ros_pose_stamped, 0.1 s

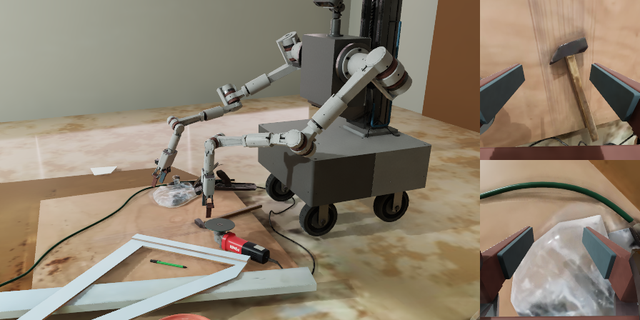R 719 -378 69, 34 -22 -91, -68 -73 -8, 61. L 582 30 85, 2 -19 -98, -8 -98 18, 77. Camera 1020 1682 937, -32 -88 -34, -94 34 0
right_pose: {position: {x: 0.7191, y: -0.3780, z: 0.0691}, orientation: {x: 0.907, y: -0.364, z: 0.206, w: 0.040}}
right_gripper: {position: 0.0613}
left_pose: {position: {x: 0.5823, y: 0.0295, z: 0.0846}, orientation: {x: 0.995, y: -0.037, z: 0.015, w: 0.093}}
left_gripper: {position: 0.0768}

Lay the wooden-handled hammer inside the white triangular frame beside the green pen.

right_pose: {position: {x: 0.7191, y: -0.3781, z: 0.0690}, orientation: {x: 0.907, y: -0.365, z: 0.206, w: 0.040}}
right_gripper: {position: 0.0617}
left_pose: {position: {x: 0.5354, y: -0.0016, z: 0.0727}, orientation: {x: 0.998, y: 0.031, z: -0.020, w: 0.059}}
left_gripper: {position: 0.0778}
